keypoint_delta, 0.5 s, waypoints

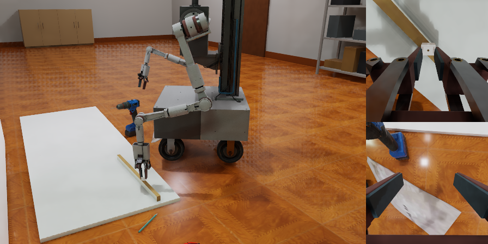R -339 641 2555, -22 97 -14, -52 1 85, 78. L -215 880 1551, 4 100 0, -98 3 21, 19. Base. Camera 960, 0 34 94, 100 0 0

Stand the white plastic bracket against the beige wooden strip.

L489494576520499507471501495 B500500500
